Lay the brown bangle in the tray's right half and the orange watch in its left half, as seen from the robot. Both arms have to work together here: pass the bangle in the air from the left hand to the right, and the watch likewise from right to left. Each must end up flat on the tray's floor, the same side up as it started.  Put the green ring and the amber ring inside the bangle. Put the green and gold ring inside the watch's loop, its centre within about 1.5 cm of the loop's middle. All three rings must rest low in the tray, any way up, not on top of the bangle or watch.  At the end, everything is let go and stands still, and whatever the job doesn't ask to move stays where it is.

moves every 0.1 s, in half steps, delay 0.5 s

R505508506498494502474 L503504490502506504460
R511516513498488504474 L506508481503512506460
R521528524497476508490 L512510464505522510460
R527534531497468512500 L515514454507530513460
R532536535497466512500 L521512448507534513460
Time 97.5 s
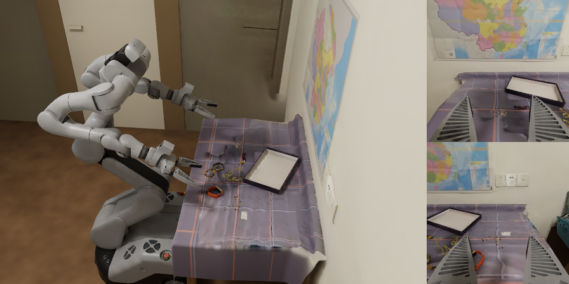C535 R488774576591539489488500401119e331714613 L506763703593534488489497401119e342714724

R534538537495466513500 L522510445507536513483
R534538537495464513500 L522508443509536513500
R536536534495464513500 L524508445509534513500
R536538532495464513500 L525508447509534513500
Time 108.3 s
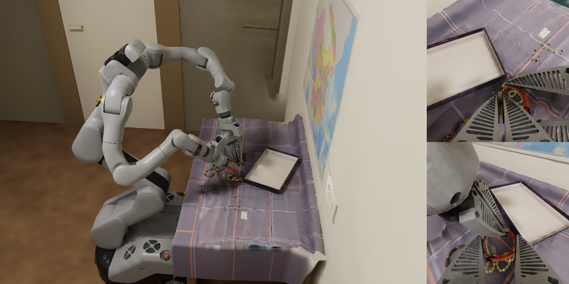C535 R528801632559566546562499421070e405760571 L531800634524592468423498437008e491688733

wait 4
R500500500500500500524
R500500500500500500524
R500502498500500500515
hold
R500504496
R498504496
R498504496
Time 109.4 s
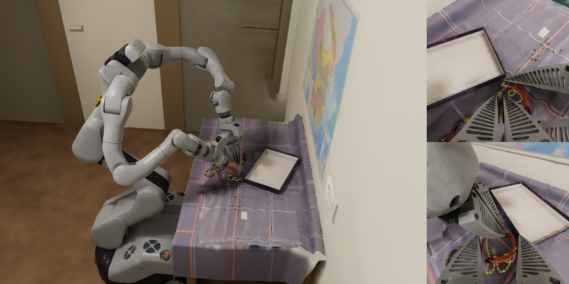C535 R528801633560566546562499421084e405760571 L531800634523592468423498437008e491688733

R487490487
R476476478
R465466474498500504460
R461464472495498507460
R478476482489498513460 L517500510500498500500
R499486492484500518476 L534500520500494500500
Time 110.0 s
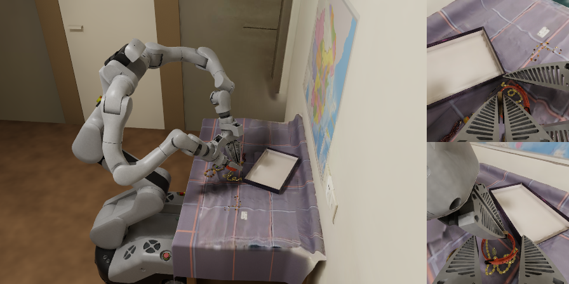C535 R528800632560565546562499421092e405760571 L531800634523592468422498437008e491688733

R516492476474502523486e676398379 L552502535502490500500
R519492470469504529500e700378390 L561502542502488500500
R521488455467506532500e698376415 L554500538502488500500
R528482445463508532500e694372437 L555500540502488500500
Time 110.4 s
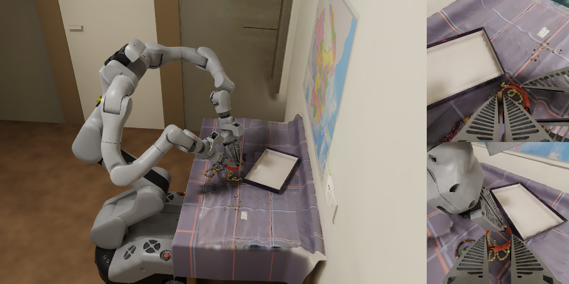C535 R521794629557568546562500422043e406758567 L531800634523592468423498437008e491688733

R534476438463508532500e686368454 L559500542500488502500
R541472433463508530500e672368470 L563500544500488502500
R547468435466510522500e638380477 L563500544502488500500
R552464444475508511500e601398483 L561498542502488500500e502506496
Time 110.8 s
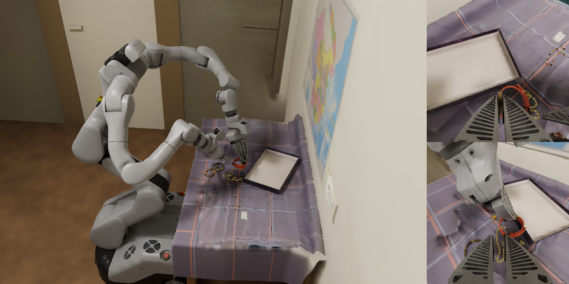C535 R520795634550574545565503424023e421751557 L541800640526592470427498431008e491687734

R555462464486506501500e561428489 L559498540500488500500e501506494
R527478485494504501500 L549512543500488502500
R515486494 L555508542502488502500
R504494500 L557504540502488502500
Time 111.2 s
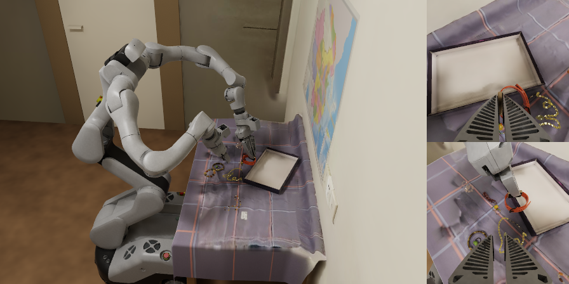C535 R518797633535587534565504424023e443738552 L554800648528592472433498425008e491686734

Re504470479 L559502540502488502500
Re505464475 L559506542500486500500
R517486490 L546504531500490500500
R502500496 L530522519500494500500
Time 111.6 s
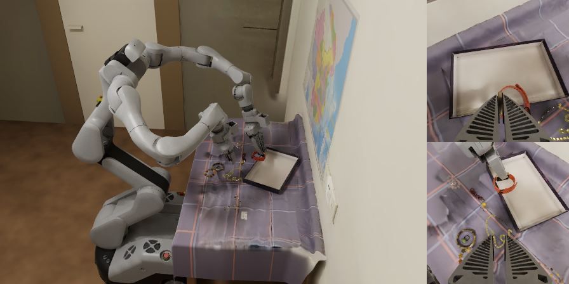C535 R524792626532591524562499422023e455725550 L566800656531592475440498420008e491686733

R498504498 L519534512
R496504500e503462476 L511534509500496502500
Re505454473 L502530504
R518484496 L498528500
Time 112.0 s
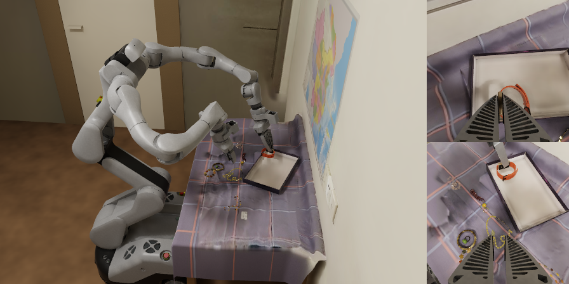C535 R524792627532591525562499422023e456721548 L578801663533592478448498415008e493685728

L496526500
R496504500 L498522502
R496504500e502460480 L498518502
R498504500e504456479 L498514502
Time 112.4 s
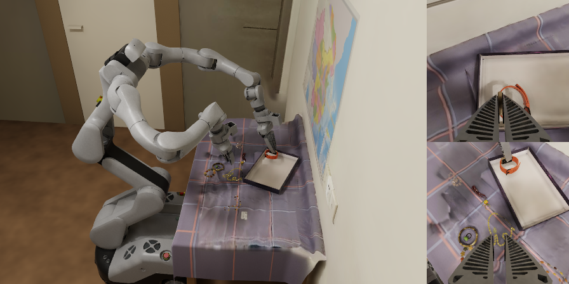C535 R523793627531592524562500422023e457719546 L582805666533592479450498413008e494686725

R516484496 L498512500
R498502498 L498514500
R494506501 L496516502
R494506501e501472488 L496516502
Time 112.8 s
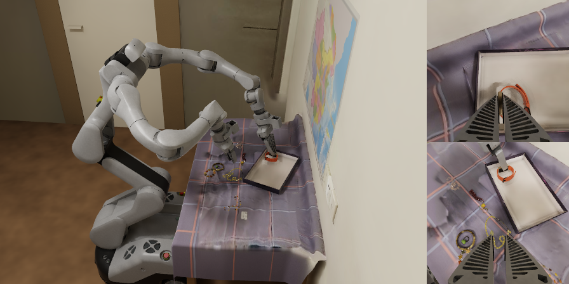C535 R523793627531592524562499422023e457716545 L582809666533592479450498413008e494688723

R496502500e501474488 L498510502
R512490499 L498506502
L498504502
R496504500 L498504502
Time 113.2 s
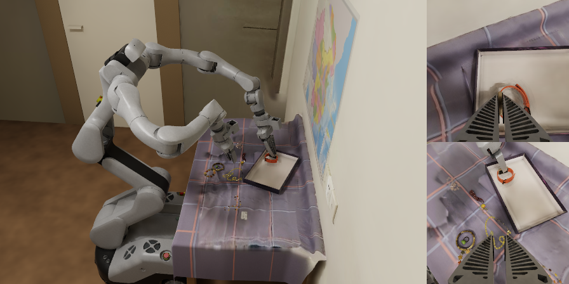C535 R525791627533591524562499422023e458712543 L582811666533592479450498413008e494689722

R496504500 L498504502
L498504502
hold
hold
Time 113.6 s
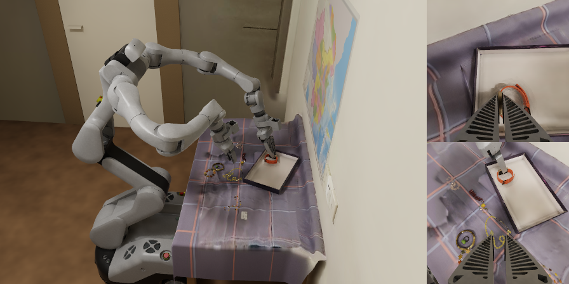C535 R525792626533591524562499422023e458709542 L582812666533592479450498413008e494690722

hold
hold
L500500500500500500513
L500500500500500500513
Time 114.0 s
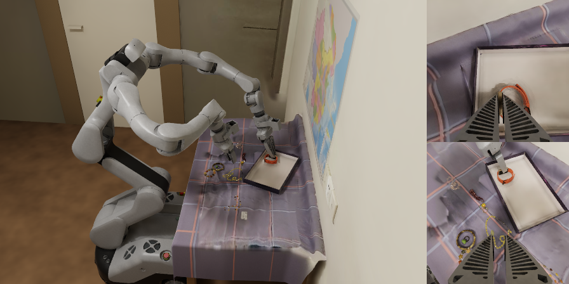C535 R524792627532591524562499422023e458709542 L582813666533592479450498413008e494690722

L500500500500500500508
hold
hold
hold
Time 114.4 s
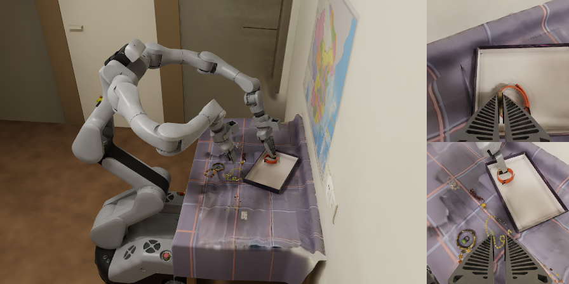C535 R524792627532591524562499422023e458709542 L582813666533592479450498413010e494690722

L500478500
L500456500
L494432497500504498540
L488422497500506498540
L463448494496512496540
L440476488491520493525
